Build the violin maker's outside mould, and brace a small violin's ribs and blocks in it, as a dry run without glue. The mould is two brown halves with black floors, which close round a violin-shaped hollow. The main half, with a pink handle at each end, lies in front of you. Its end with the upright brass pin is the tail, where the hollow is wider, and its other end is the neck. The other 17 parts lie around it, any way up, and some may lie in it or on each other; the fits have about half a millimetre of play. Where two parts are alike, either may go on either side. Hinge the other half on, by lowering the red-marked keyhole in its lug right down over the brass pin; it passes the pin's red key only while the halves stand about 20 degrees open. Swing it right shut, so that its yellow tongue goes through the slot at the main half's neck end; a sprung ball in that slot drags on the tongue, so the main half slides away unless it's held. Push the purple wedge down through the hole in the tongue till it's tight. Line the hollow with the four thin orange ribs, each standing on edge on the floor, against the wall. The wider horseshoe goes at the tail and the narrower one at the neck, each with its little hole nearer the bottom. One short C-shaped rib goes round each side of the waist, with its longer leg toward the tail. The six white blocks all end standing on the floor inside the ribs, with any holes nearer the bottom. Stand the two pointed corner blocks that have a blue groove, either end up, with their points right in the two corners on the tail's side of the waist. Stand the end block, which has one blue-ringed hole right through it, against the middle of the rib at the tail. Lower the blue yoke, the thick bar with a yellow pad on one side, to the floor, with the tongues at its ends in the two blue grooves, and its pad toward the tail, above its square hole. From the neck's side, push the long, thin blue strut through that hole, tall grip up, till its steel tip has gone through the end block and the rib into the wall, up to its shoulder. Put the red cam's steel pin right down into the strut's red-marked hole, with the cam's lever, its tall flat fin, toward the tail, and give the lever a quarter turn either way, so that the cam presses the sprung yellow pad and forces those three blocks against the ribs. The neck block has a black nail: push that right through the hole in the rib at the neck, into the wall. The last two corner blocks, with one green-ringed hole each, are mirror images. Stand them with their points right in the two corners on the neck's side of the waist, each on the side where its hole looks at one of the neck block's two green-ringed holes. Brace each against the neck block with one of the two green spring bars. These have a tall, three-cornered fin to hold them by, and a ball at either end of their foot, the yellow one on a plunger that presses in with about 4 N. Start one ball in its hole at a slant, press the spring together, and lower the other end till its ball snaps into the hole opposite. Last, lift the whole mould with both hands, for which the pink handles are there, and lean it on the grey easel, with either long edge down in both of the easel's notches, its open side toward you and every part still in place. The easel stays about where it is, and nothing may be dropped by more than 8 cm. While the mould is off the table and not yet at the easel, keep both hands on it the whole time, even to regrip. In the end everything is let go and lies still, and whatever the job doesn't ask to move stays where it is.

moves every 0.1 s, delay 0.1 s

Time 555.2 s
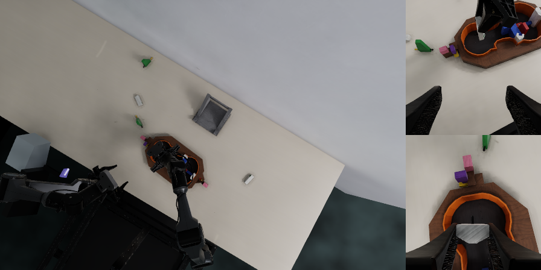C585 R448803256458587526569511571034 L411778232545579542553514416080

R491531510508489494490 L524525519523508510500
R495526508506494497490 L519518514516506507500
R495521509504498499490 L520521514515507506500
R492516510 L521527517515507507500
